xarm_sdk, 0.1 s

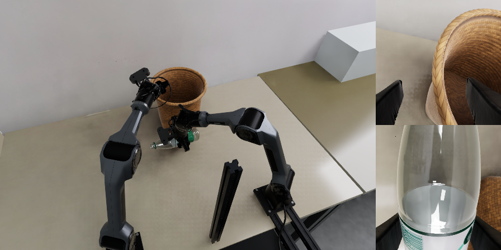R 369 -17 82, 35 2 -94, 93 7 35, 65. L 507 54 261, 73 -13 -67, 12 -94 31, 65. Camera -294 176 948, 63 -23 -75, -33 -94 1
right.set_servo_cartesian([368.7, -16.8, 81.6, 159.4, 0.5, 94.2])
right.set_gripper_position(556)
left.set_servo_cartesian([506.7, 53.7, 261.1, 155.1, -42.2, 24.3])
left.set_gripper_position(558)

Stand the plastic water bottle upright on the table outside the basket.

right.set_servo_cartesian([376.0, 51.3, 100.2, 153.5, -12.9, 90.5])
right.set_gripper_position(502)
left.set_servo_cartesian([506.7, 53.7, 261.1, 155.1, -42.1, 24.3])
left.set_gripper_position(555)
